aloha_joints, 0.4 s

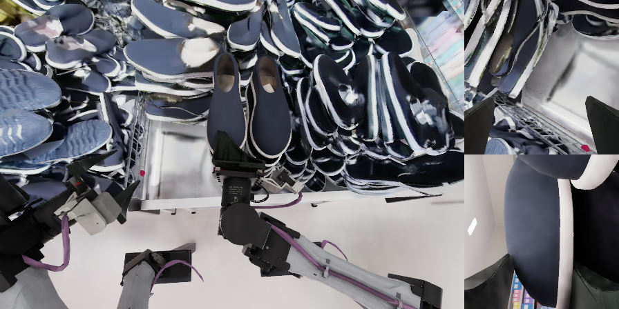R joints 61 67 53 17 69 85, 289 -7 380, 99 -14 2, 2 -2 -100, 41. L joints 34 61 80 -81 70 101, 238 211 357, 66 -69 -30, -68 -38 -63, 80. Camera 109 -5 764, 35 -4 -94, -5 -100 3
[0.592, 1.065, 1.404, -1.413, 1.227, 1.763, 0.91, 1.073, 1.163, 0.928, 0.301, 1.207, 1.488, 0.47]

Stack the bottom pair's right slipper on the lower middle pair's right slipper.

[0.598, 1.065, 1.410, -1.419, 1.223, 1.771, 0.92, 1.079, 1.157, 0.931, 0.286, 1.204, 1.496, 0.31]
